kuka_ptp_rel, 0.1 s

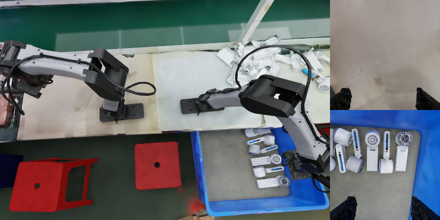R joints -139 113 82 -42 -12 -52, -300 -497 65, -8 -34 -94, -99 -7 11, 55. L joints 74 73 71 -69 4 12, 84 439 197, 16 28 -94, 87 -49 0, 64. Camera -247 12 859, 27 -3 -96, -10 -100 0

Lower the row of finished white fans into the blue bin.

R: PTP_REL {A1 0.01, A2 -1.70, A3 1.33, A4 -3.44, A5 -0.64, A6 0.02}
R: GRIP(56.1)
L: GRIP(65.0)
